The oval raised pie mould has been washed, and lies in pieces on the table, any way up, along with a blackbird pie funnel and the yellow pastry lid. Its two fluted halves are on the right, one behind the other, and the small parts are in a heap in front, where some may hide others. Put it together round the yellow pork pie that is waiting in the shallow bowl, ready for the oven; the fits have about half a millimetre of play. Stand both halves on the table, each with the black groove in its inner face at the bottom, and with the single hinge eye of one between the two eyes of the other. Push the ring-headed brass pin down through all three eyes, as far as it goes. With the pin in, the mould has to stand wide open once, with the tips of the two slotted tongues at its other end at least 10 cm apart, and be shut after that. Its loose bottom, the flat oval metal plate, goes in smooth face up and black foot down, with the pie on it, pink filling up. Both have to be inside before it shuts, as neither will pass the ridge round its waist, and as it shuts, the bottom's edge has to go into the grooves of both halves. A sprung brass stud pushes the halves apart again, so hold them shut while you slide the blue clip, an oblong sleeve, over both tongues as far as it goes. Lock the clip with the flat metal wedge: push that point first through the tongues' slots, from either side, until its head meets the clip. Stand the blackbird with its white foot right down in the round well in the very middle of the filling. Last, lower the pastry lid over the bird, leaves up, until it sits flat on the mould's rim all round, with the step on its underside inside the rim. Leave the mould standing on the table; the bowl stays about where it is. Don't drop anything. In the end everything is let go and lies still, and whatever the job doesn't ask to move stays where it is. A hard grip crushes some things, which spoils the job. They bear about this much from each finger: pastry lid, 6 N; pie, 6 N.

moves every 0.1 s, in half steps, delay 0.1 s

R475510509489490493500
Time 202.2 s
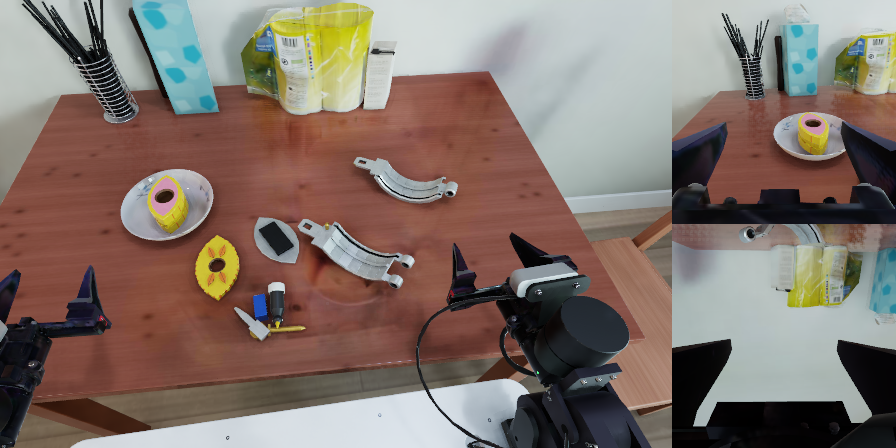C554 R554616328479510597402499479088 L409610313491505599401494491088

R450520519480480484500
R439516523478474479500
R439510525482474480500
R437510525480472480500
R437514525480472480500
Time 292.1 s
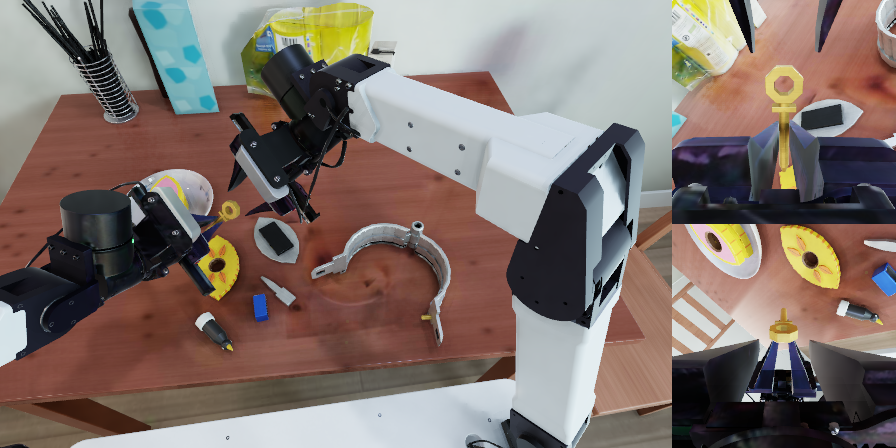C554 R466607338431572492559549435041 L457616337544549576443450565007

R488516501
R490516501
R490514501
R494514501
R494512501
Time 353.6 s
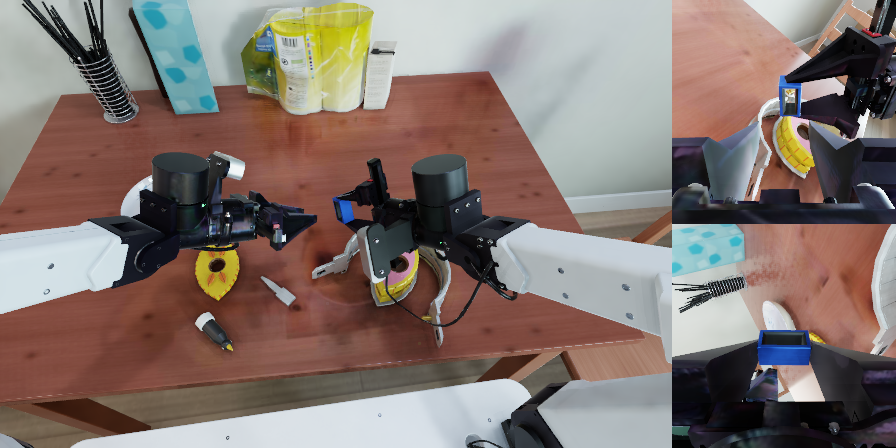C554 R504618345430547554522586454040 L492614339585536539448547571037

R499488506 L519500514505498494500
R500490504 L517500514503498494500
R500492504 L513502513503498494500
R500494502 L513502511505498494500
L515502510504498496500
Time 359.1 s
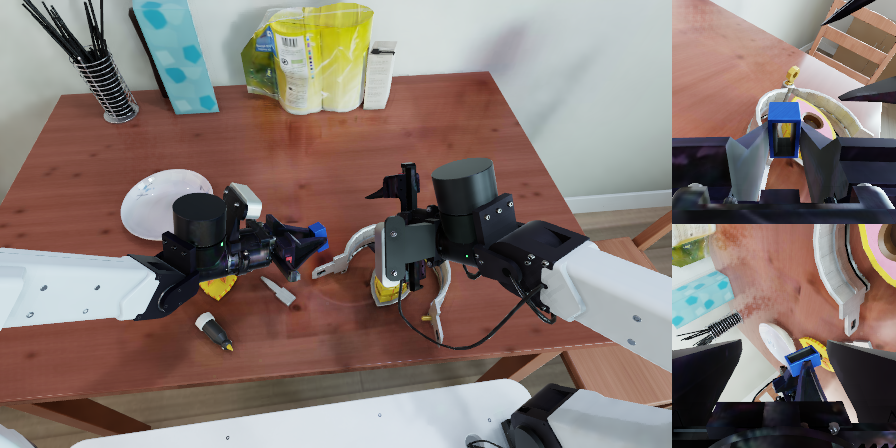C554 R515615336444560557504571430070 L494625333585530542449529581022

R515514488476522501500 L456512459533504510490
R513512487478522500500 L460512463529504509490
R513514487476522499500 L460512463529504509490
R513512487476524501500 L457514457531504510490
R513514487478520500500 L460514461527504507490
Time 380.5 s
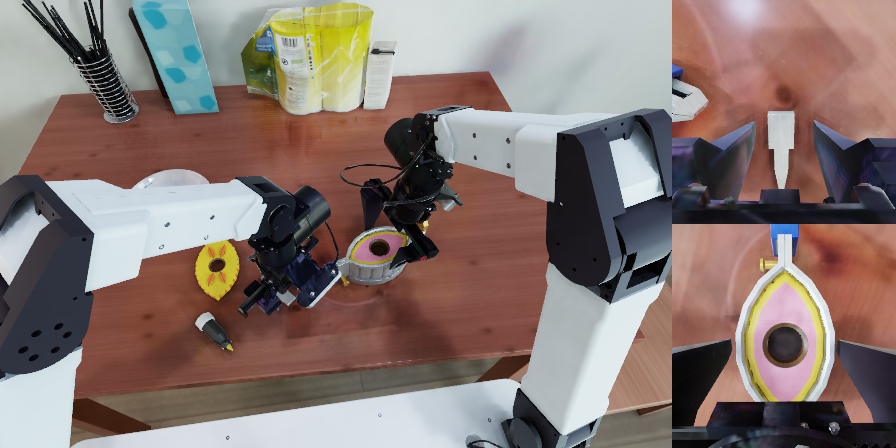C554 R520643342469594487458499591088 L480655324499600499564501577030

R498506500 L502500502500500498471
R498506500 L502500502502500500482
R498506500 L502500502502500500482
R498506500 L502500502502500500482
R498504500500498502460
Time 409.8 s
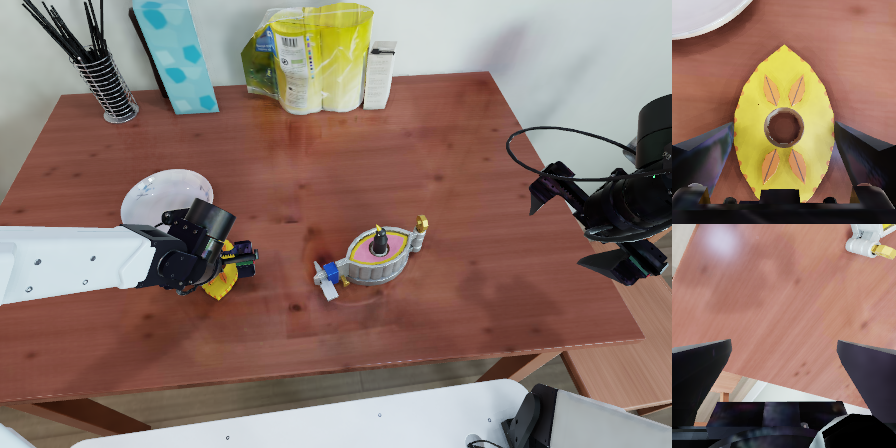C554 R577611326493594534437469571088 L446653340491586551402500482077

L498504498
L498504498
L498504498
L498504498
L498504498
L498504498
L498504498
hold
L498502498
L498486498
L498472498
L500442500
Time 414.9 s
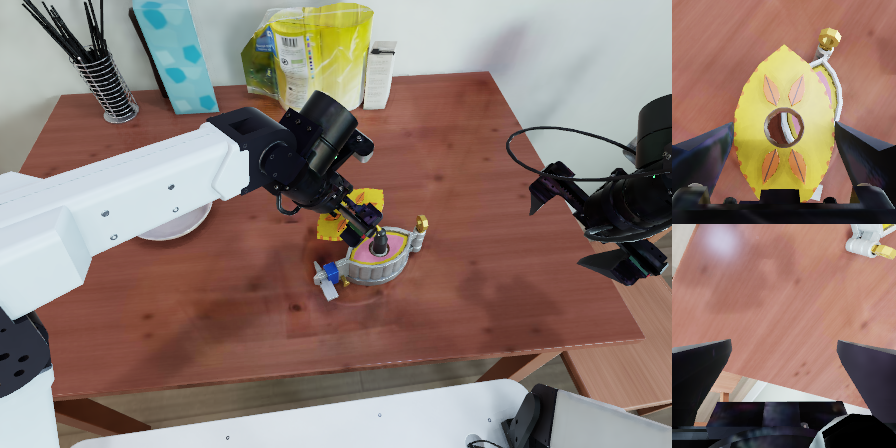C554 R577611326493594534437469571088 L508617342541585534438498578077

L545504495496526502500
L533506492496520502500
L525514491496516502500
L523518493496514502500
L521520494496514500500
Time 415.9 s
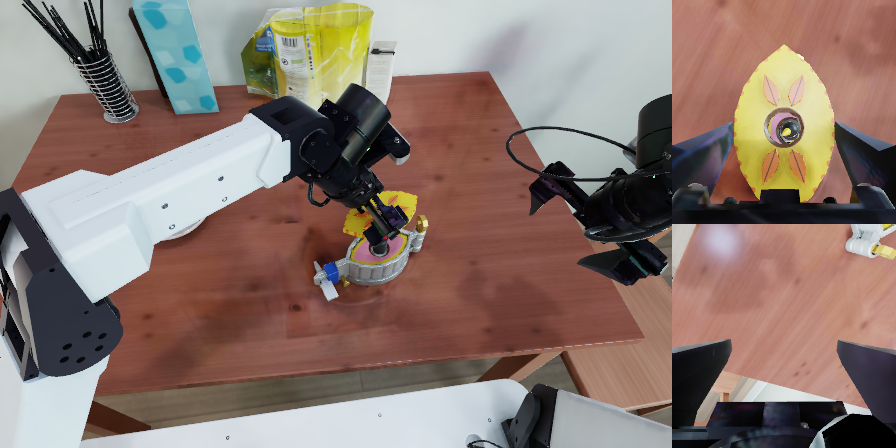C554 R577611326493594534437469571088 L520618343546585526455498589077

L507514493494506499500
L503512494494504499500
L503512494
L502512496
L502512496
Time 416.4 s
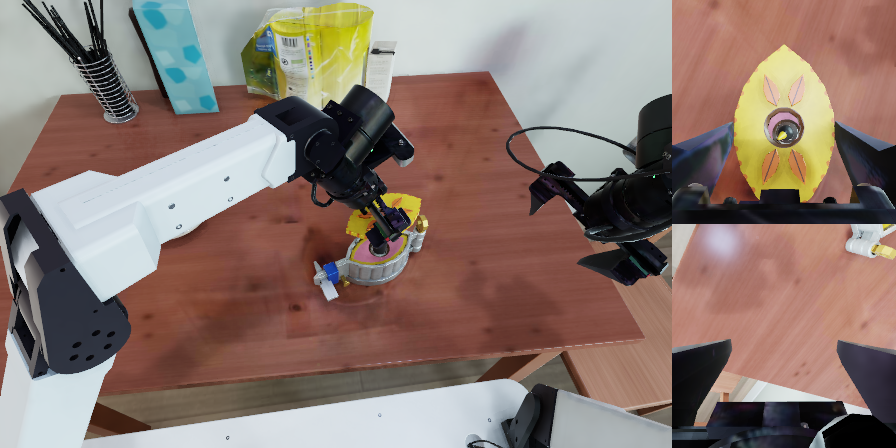C554 R577611326493594534437469571088 L520619342546585524456499590077

L502508498
hold
hold
hold
hold
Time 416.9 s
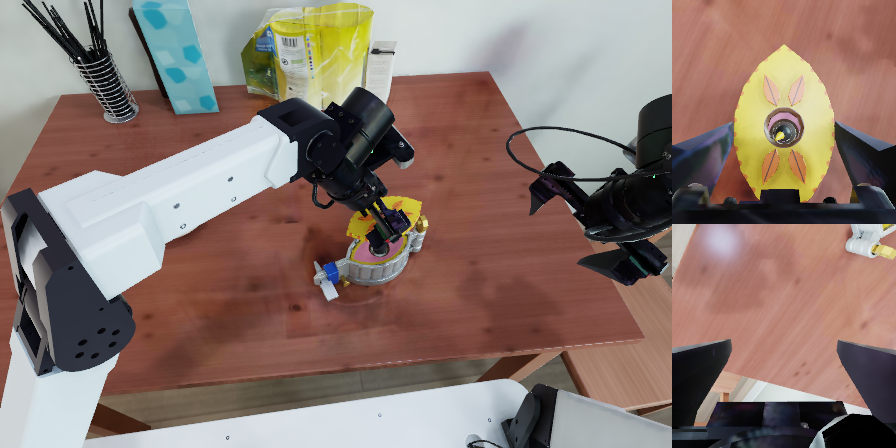C554 R577611326493594534437469571088 L521620342546586522457500590077

L498506498
L498510498502500502500
L498510500
L502506504
L502504502
L502504502
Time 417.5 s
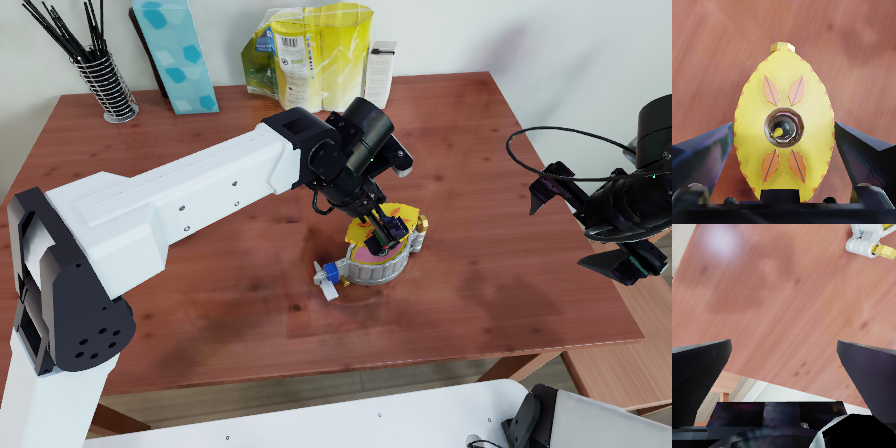C554 R577611326493594534437469571088 L520624341545587521457500590077

L502506502
L502502504
L502500502
L502504502
L502504502
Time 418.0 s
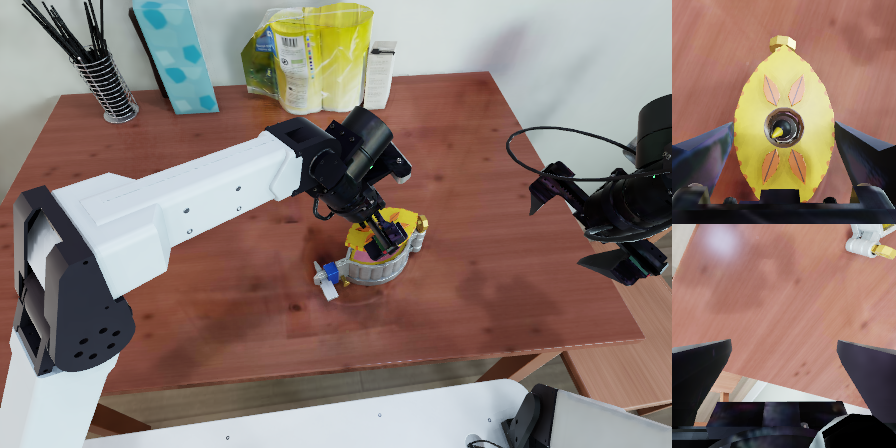C554 R577611326493594534437469571088 L520627341545587521457500590077

L502502504
L502504504
L502502502
L502502502
L502506502
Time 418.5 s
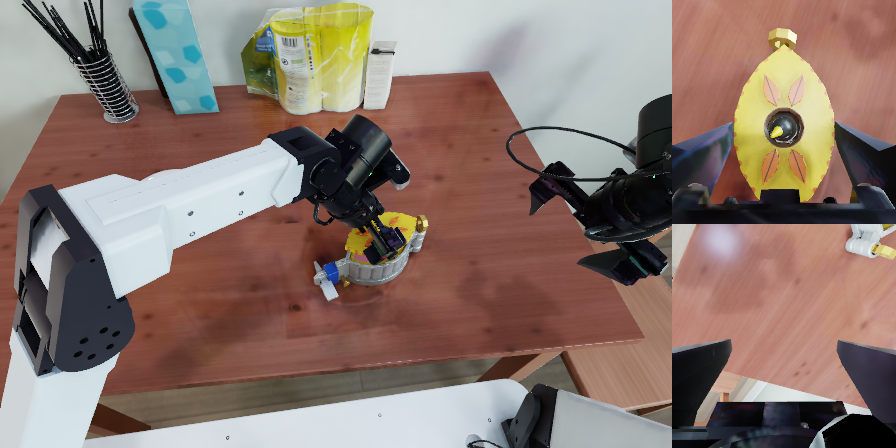C554 R577611326493594534437469571088 L520630341545587521457500590077

L502504502
L502504504
L502506504
L502506502
L500506502
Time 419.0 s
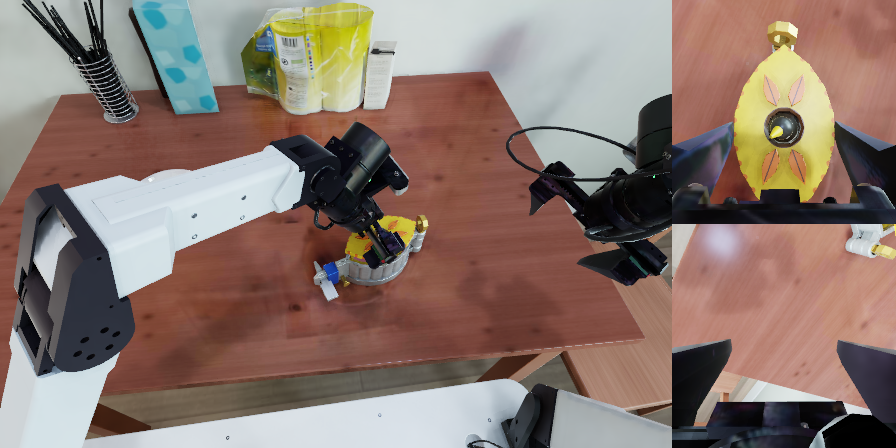C554 R577611326493594534437469571088 L520633341545586522457500590077

L502508502
L502508502
L502508502
L502512502
L502510502
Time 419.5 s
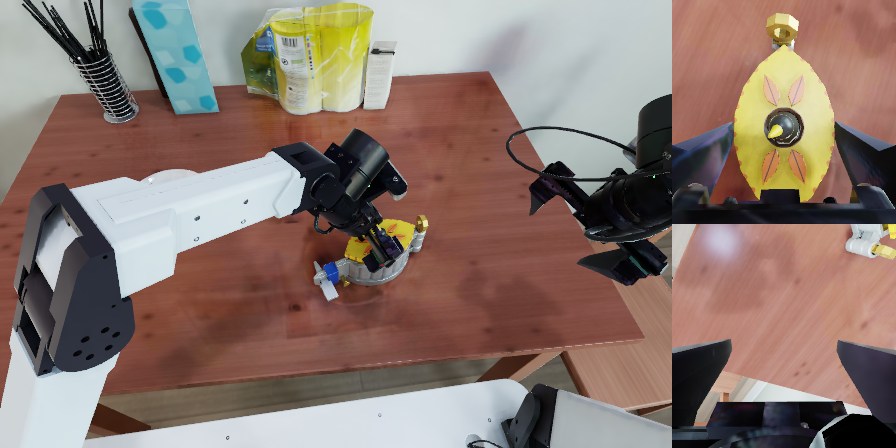C554 R577611326493594534437469571088 L520635341546586522457500590077

L502512502
L502514502
L502512502
L500514502
L498514502500500502500
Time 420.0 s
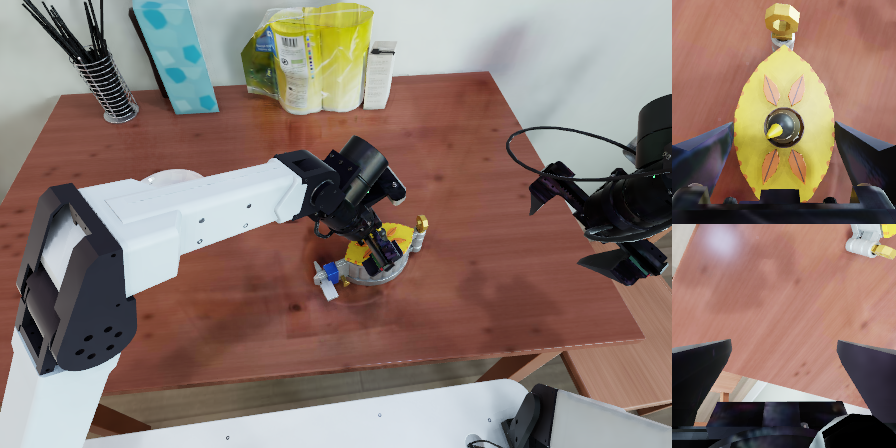C554 R577611326493594534437469571088 L520638341546586522457500590077

L498512502
L498508500
L498506498
L498506498
L498506498
L498506498
L498506498
L500500500
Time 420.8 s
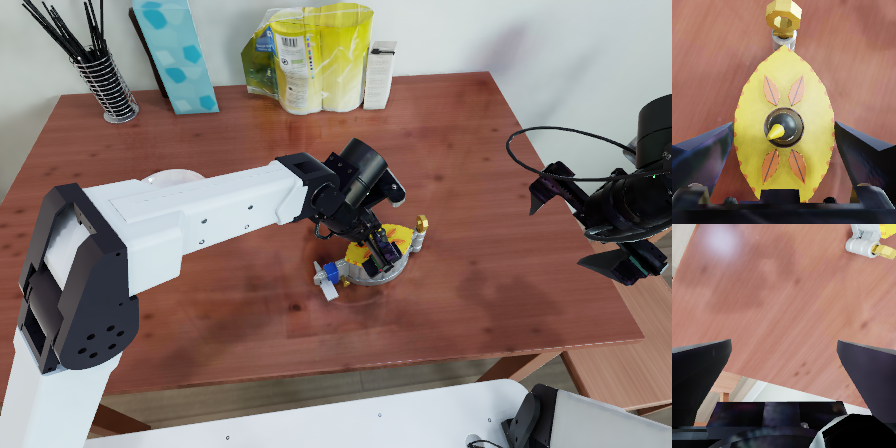C554 R577611326493594534437469571088 L520639342546586522457499590077

hold
hold
hold
hold
L500502500500500500511
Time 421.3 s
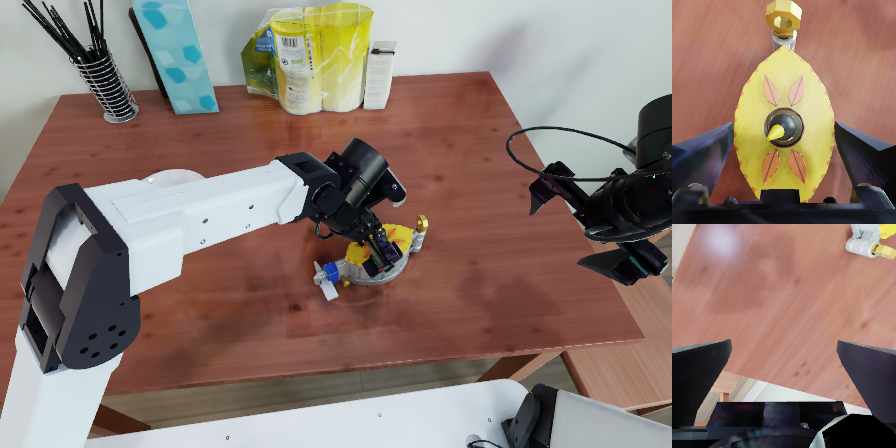C554 R577611326493594534437469571088 L520639342545586522457499590077

L500500500500500498511
L500500500500500498507
L502496502
L502494502
L502494500
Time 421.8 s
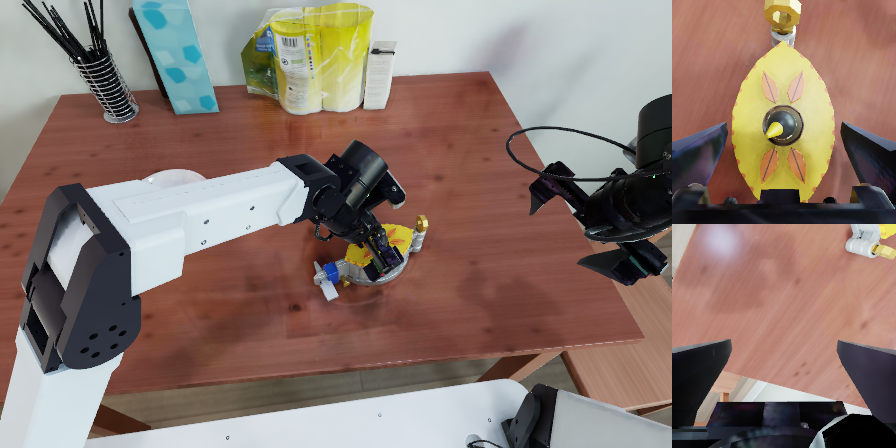C554 R577611326493594534437469571088 L520640342545587522457499590088

L489472495
L475450487
L457432473
L446432460
L436434445
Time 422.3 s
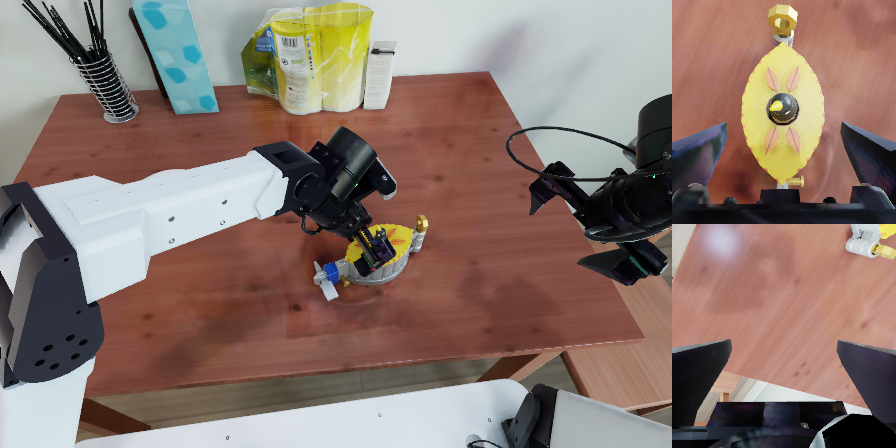C554 R577611326493594534437469571088 L514629337546586523457499590088

L430434438
L456458461
L484484484
L496504496
L496504498
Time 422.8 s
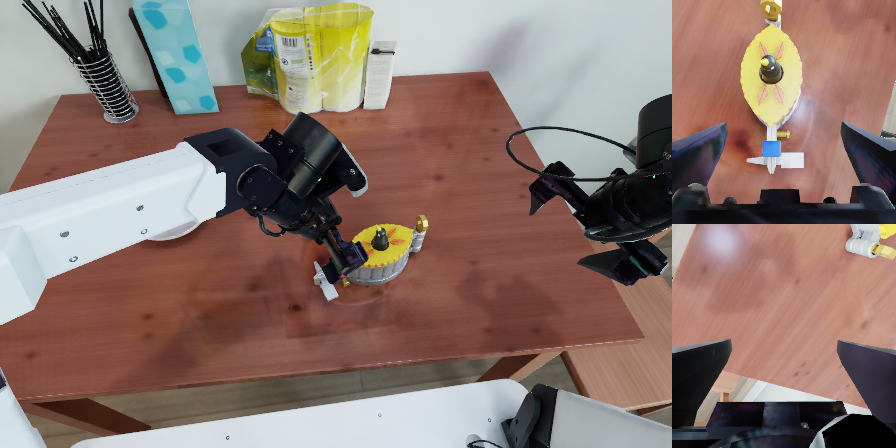C554 R577611326493594534437469571088 L505619330547586523457499590088

L498504498
L498504498
hold
hold
hold
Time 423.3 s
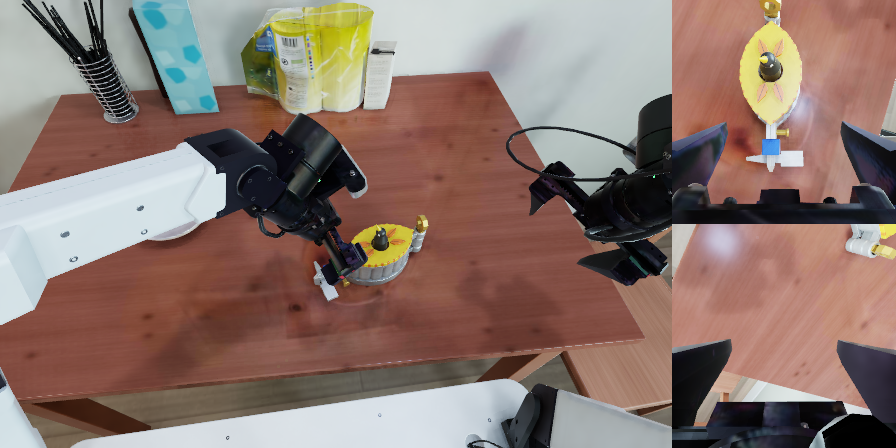C554 R577611326493594534437469571088 L505620330546586522457500590088

hold
hold
hold
hold
hold
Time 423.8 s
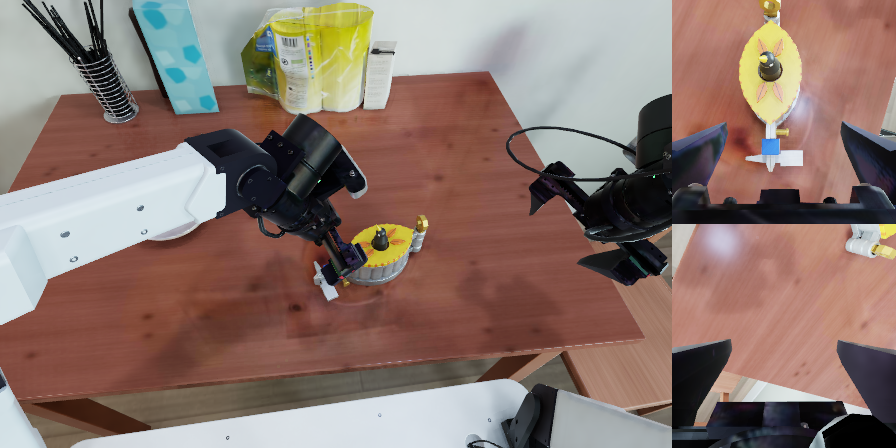C554 R577611326493594534437469571088 L505620330546586522457500590088

hold
hold
hold
hold
hold
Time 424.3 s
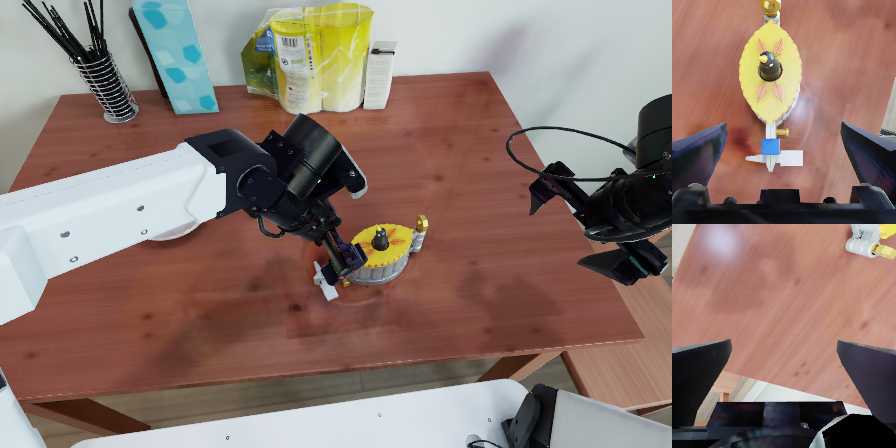C554 R577611326493594534437469571088 L505620330546586522457500590088

done
